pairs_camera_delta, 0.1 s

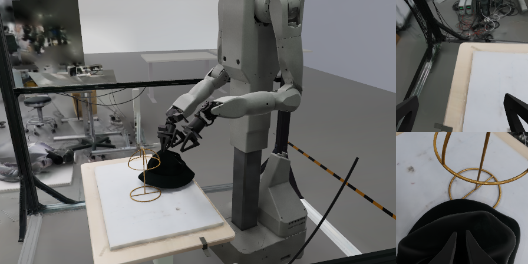R -185 97 1905, -23 88 -41, -95 -11 30, 10. L -83 62 1472, -64 73 -23, -48 -14 87, 89. Base. Camera 937, 0 -94 -34

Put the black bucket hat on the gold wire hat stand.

R: position x=+9 y=-36 z=+0 rotation rx=-0.1 ry=-2.0 rz=-0.6 grip=-10 | L: position x=+0 y=+0 z=+0 | base forward=+0 left=+0 turn_left=+0.0
